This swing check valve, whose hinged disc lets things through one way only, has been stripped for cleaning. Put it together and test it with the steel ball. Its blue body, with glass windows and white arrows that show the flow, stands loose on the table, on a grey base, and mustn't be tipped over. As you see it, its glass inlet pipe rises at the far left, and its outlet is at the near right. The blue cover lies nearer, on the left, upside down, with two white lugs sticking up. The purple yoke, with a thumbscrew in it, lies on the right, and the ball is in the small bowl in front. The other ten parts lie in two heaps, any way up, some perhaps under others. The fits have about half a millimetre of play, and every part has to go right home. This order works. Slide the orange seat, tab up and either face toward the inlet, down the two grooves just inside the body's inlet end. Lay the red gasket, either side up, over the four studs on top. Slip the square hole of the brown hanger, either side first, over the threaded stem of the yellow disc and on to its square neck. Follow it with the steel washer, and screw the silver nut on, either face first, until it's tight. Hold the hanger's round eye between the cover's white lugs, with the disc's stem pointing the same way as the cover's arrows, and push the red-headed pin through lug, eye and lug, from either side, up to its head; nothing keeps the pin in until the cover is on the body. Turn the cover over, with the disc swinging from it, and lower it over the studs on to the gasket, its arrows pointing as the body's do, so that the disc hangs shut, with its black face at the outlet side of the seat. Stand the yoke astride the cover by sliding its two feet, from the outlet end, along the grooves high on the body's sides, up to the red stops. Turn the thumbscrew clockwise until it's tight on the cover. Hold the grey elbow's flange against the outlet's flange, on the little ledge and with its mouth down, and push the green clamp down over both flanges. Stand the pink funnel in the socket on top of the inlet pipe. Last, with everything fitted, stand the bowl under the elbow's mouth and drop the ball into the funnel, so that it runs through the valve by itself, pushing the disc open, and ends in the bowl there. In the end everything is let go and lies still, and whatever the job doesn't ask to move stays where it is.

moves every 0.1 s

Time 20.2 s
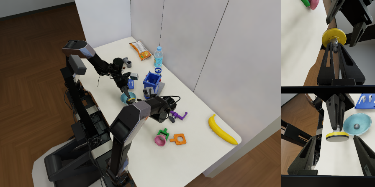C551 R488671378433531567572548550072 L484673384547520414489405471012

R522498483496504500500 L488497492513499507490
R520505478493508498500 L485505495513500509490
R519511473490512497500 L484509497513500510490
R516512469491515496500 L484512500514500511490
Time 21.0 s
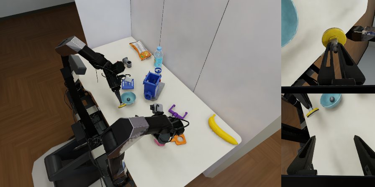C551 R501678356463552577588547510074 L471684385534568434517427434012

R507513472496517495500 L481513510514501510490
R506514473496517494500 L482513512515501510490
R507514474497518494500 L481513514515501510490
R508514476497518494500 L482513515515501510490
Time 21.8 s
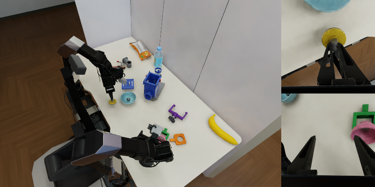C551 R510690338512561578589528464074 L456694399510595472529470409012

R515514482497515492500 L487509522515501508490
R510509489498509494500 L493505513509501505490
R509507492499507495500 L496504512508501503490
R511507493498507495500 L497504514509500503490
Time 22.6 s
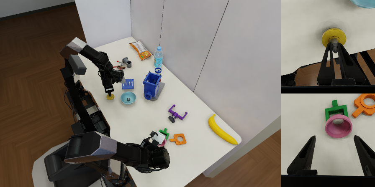C551 R519695331537561570582514445074 L451697409501600494529494405012

R505505501499502499500 L500506507504500502490
R505505501499502499500 L499506507504500501490
R505506501499501499500 L499506507503500501490
R503505501 L500505505
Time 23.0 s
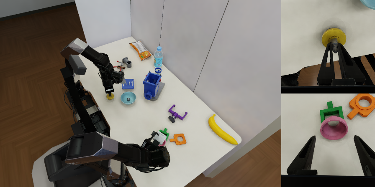C551 R521696331540561568581511443074 L451699411500600498529499404012

R501503501 L501502503
L501501502
L501501502
L501501502
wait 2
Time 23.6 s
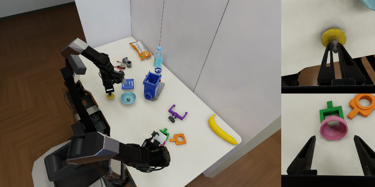C551 R521697331540561568581511443074 L451699412500600499529499404012

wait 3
L500503500
L500506500
L500505500
L500505500
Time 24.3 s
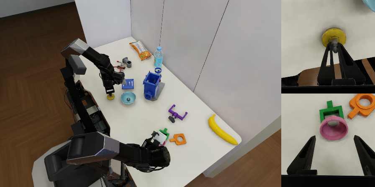C551 R521697332540562568581511443074 L451701412500600499529499404012

L500506500
L499505500
L499503500
L500503500
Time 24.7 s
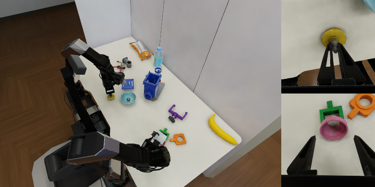C551 R521697332540562568581511443074 L451702412500600498529498404012

L499503500
L500503500
L500503500
L500503500
L500503500
L499503500
L499503500
L500503500
L500503500
L500503500
L500503500
L500503500501499501514
L500503500501499501509
L499502500501500501505
hold
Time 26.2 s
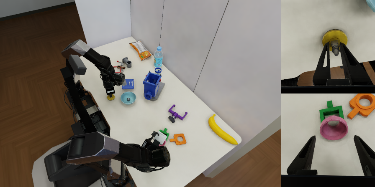C551 R521697332540562568581511443074 L451703412499600500530500404021

L500498499
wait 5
R502504505 L500493500
R504508508 L500488500
R503508509 L502488499
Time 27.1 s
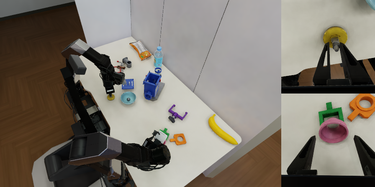C551 R522698333540561568581511442074 L451701412498600500530501405021

R502507507 L502490499
R502505506 L501491500
R502506506 L501492500
R501504504 L501494500
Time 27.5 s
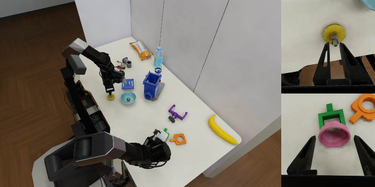C551 R523700336540561568581511442074 L451698412498600500530501405021

R501504504 L501497500
R502504504
R502505505
R501503503
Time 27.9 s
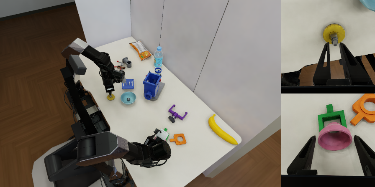C551 R524702337540561568581511442074 L451698412498600500530501405021

hold
hold
hold
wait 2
R500500500500499500460
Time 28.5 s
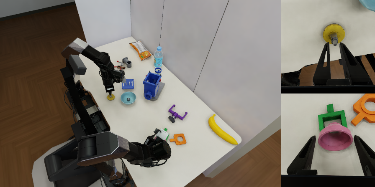C551 R524702337539562568581512443066 L451697412499600500530500405021

R500500500500499500460
R500500500500500500460
R500500500500500500460
R500500500500500500460
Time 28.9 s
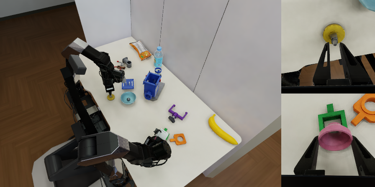C551 R524702337539562568581512443059 L451697412499600500530500405021

hold
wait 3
R502487506500499503490 L504489498498502497540
R505474512500498506490 L508478496497504495540
R508470523499497509490 L515478492496507491538
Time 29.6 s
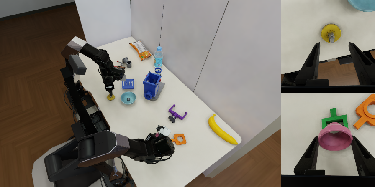C551 R525697340533565568580518443059 L454692411504600498525497403060

R508472529498496512490 L520484490495510489519
R505482525498496510490 L515491492496508492507
R503486526497497510490 L516494492497507492500
R498488531496497514490 L519496490497509491500
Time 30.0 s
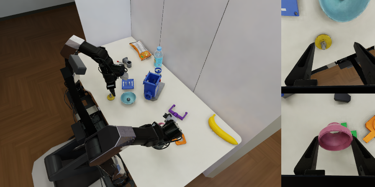C551 R526690350519572567578530445059 L461689408516598492512490401072

R500488528497496510490 L516497492497507493500
R497491528495496509490 L516498492497507492500
R492491532493497512490 L520498490497509490500
R493491530495496509490 L516499492498507492500
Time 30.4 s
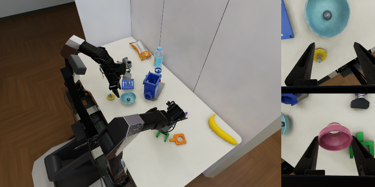C551 R524686362504579562574539446059 L468687404528595485499485401072

R490493529494497509490 L516499492498507492500
R485495530492498511490 L520500490498509490500
R488495526494497507490 L516501492499507492500
R489497521495497505490 L517501491499508491500
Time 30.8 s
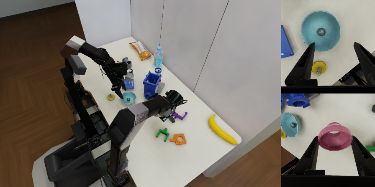C551 R519685371492584554570543443059 L476686401539590480485484402072

R487497520494498506490 L521500486499511488500
R491497515496498503490 L523500485499511487500
R497499507 L523501487499511487500
L522502487500511486500
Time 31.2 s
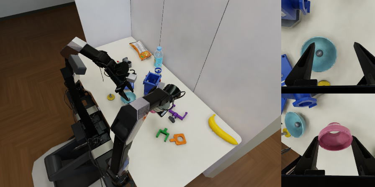C551 R516685376487586549570543443059 L486684395553580472467489406072

L522503488501510486500
L521503488501509486500
L520503487501510486500
L517503487502510486500
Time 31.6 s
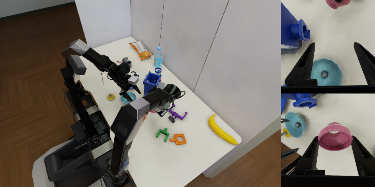C551 R516685376487586549570543443059 L495682391565567465453500412072

L517503488502509486500
L515504489502509486500
L514504490502508486500
L512505490503507486500
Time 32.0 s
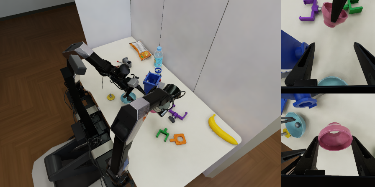C551 R516685376488586549570543443059 L501681387575552459445514418072

L511504490503507485500
L509505490503507485500
L508505491504507485500
L506506492504507485500
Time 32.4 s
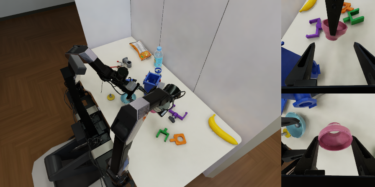C551 R516685376488586549570543443059 L505679384581535453443532425072

L505506492504506485500
L506507491504505486500
L506508490504504487500
L504509493502503493500
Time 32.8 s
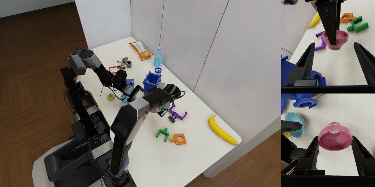C551 R516685376488586549570543443059 L508679381584520450447548430072

L503510495501501498500
L505506496501501499500
L506505494501501498500
L507505495
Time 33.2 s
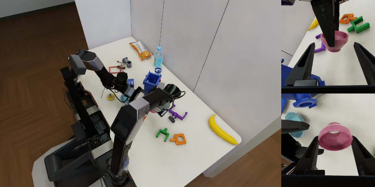C551 R516685376488586549570543443059 L509680380584518449448550431072

L506505494501501498500
L505504495
L502505497
L500505498
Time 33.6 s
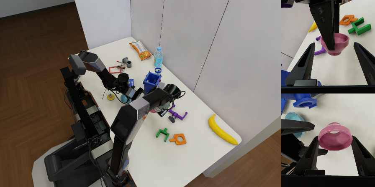C551 R516684376488586549570543443059 L511680378584516449449551431072

L500504498
L500504499
L500504499
L500503499
L500502499
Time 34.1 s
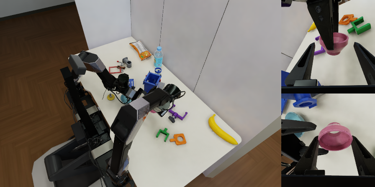C551 R516684376488586549570543443059 L511681378584516449448551431072

hold
hold
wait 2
L505502497
L509503495
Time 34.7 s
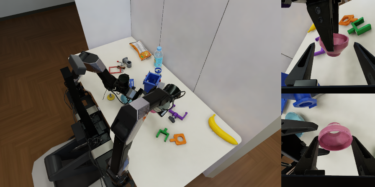C551 R516684376488586549570543443059 L512681377584516449448551431072

L510505495
L509505496
L506503498
L505502498
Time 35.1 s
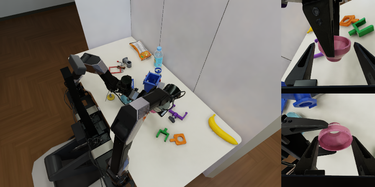C551 R516684376488586549570543443059 L515682376584516448448551431072

L506502497
L507502496
L507503496
L504503498
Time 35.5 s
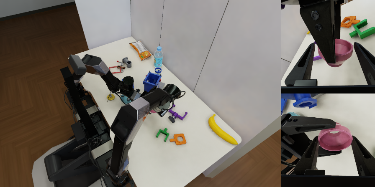C551 R516684376488586549570543443059 L517682374584516448448551431072

L502502500
hold
hold
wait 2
L500500500500500501460
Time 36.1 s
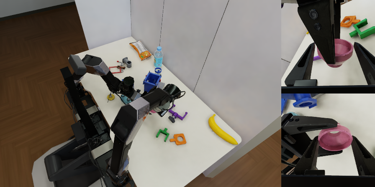C551 R516685376488586549570543442059 L518683374584517449448551432066

L500500500500500500460
L500500500499500500460
L500500500499500500460
L500499500500500500460
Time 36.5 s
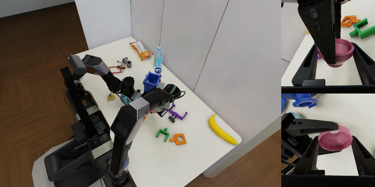C551 R516685376488586549570543442059 L518683374584517449448551432059

hold
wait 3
R500500500500500500514
R500500500500500500511
R500500500500500500508
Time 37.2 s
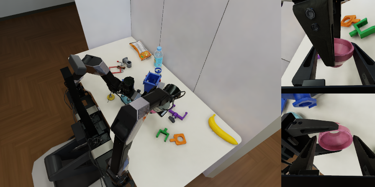C551 R516685376488586549570543442070 L518683374584517449448551432059

hold
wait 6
R502490494
R504479487
R506475485501499498500
